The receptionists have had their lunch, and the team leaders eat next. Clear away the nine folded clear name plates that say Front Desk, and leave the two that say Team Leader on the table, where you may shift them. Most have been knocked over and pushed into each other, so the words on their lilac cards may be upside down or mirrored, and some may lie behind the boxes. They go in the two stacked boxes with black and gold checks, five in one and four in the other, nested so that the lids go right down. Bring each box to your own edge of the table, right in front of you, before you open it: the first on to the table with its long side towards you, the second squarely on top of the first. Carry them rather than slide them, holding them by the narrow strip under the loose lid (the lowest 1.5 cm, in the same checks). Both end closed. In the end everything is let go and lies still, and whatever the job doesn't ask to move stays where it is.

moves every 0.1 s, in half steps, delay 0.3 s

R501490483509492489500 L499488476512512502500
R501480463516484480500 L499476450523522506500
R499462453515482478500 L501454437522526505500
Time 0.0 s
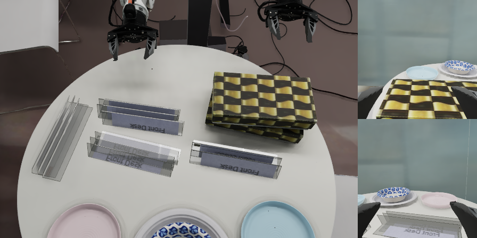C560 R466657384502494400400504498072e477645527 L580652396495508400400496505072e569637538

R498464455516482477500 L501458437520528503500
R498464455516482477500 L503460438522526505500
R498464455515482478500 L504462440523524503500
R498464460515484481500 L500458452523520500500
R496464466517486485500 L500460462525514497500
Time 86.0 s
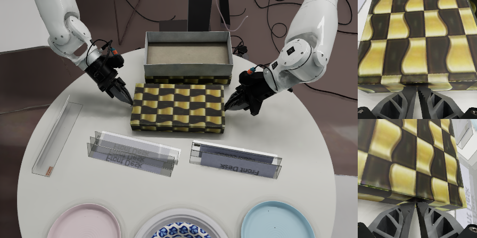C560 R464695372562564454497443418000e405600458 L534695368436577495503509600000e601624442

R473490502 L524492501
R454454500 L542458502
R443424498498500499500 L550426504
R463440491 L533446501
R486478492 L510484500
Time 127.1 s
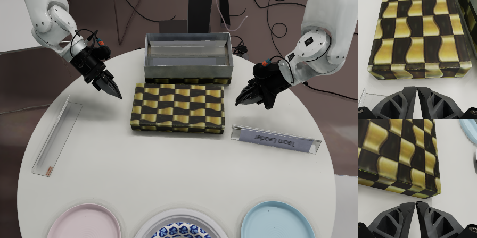C560 R457688372563562453496442419000e402600466 L541689368436576496504509600000e589578422

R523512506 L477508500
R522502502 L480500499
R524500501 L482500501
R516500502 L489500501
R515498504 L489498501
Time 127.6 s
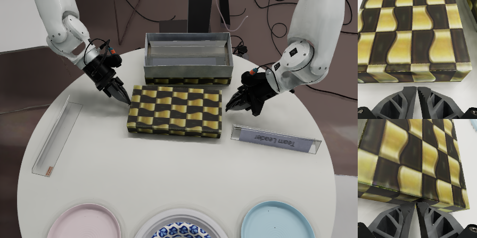C560 R462695372561563453496443418000e404604463 L535695368436576497505509600000e585585421

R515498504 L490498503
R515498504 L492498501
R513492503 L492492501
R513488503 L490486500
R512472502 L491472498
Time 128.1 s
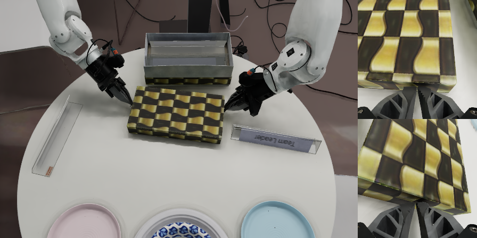C560 R463696372561564452496443418000e404604463 L534696368436577496505509600000e584584421

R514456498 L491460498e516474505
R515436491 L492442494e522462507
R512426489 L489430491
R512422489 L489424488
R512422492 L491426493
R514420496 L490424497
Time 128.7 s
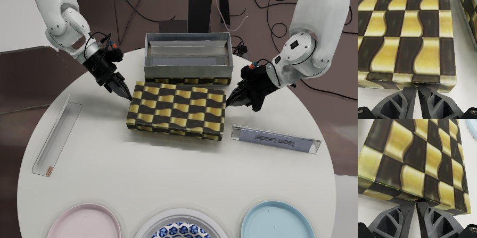C560 R464687371561564453496443418000e402601465 L534687368437577497505508600000e587578422

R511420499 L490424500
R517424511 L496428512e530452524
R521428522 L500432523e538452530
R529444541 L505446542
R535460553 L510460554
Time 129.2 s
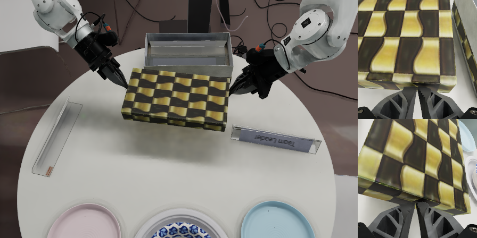C560 R464670370561564453496443418000e400594470 L534669367437577497505508600000e590565425

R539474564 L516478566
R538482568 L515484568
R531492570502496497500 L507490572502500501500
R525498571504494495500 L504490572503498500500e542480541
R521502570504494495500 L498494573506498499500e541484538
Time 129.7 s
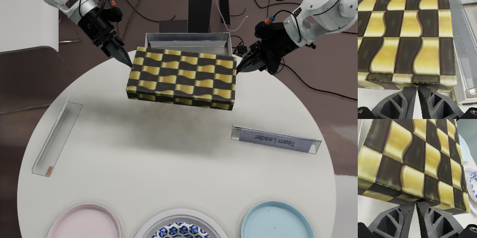C560 R468659381561563452495442418000e397589480 L539660378436577496505509600000e600554434

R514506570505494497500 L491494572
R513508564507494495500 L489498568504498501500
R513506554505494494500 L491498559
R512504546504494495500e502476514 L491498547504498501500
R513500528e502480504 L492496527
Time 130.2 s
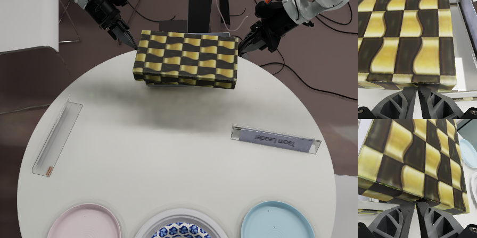C560 R470660397563564455497445417000e396584490 L541660395438578497503506600000e608549442

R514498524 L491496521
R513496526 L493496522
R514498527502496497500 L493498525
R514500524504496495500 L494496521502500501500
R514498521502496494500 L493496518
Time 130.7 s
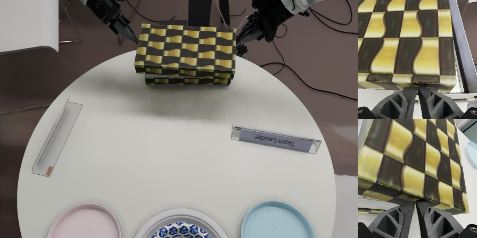C560 R470662404564564457497447415000e397580494 L541660404439579498501503600000e610547446

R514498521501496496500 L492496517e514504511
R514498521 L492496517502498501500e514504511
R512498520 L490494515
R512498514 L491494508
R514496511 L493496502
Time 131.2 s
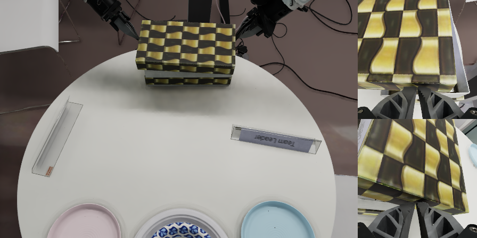C560 R470662408565564459498448415000e397578496 L541661409439579499500502600000e612546448

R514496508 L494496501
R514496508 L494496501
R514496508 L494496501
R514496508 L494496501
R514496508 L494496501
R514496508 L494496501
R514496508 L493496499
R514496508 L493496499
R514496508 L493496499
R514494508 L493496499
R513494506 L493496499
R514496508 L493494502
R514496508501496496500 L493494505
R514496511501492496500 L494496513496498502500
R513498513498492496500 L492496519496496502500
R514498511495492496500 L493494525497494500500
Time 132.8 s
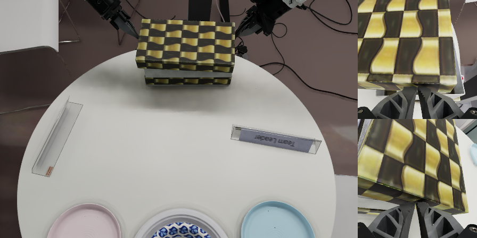C560 R470663410565564459498448415000e397577497 L541660410439579499500501600000e613546449

R514498514498492496500 L493494525497496500500
R514498514498492496500 L493494522496496502500
R511498512500494497500 L492494514
R511498512 L492494514
R514498511498494496500 L492494514498498503500
